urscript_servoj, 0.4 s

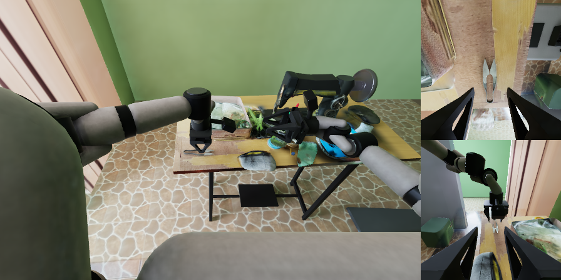R joints -4 52 -10 -106 48 -7 -77, 482 -114 161, 1 100 0, 100 -1 1, 45. L joints -50 33 -62 -104 -24 57 -78, 504 88 50, 0 -1 -100, -100 0 0, 54. Torso joints 560. Base. Camera 64 60 527, 70 0 -72, 0 -100 0
servoj([-0.0723, 0.9074, -0.1785, -1.8519, 0.8295, -0.1219, -1.3365]) # right
rq_move(129) # right
servoj([-0.8701, 0.5837, -1.0783, -1.8137, -0.4136, 0.9926, -1.3558]) # left
rq_move(101) # left
set_torso([0.560])
set_base([0.000, 0.000, 0.0000])

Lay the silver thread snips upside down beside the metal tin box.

rq_move(128) # right
servoj([-0.9801, 0.6236, -1.0712, -1.8780, -0.3761, 1.0201, -1.4380]) # left
rq_move(100) # left
set_base([0.000, 0.000, -0.0004])
